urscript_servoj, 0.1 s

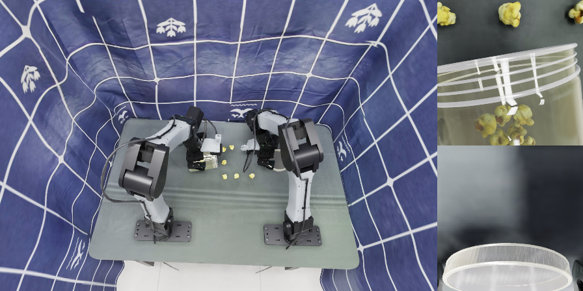R joints 19 118 78 -65 20 -53, 310 -185 15, -12 -42 -90, 97 -26 -1, 97. L joints -16 95 60 -49 15 71, 280 106 58, 4 -27 -96, -100 -4 -3, 98. Camera -189 41 947, 51 0 -86, 3 -100 1
servoj([0.3350, 2.0679, 1.3577, -1.1347, 0.3570, -0.9255]) # right
rq_move(3) # right
servoj([-0.2848, 1.6527, 1.0434, -0.8493, 0.2539, 1.2439]) # left
rq_move(0) # left

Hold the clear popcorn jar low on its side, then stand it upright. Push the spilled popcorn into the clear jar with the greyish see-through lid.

servoj([0.3202, 2.0500, 1.3379, -1.1237, 0.3700, -0.9375]) # right
rq_move(1) # right
servoj([-0.2858, 1.6567, 1.0057, -0.8385, 0.2471, 1.2434]) # left
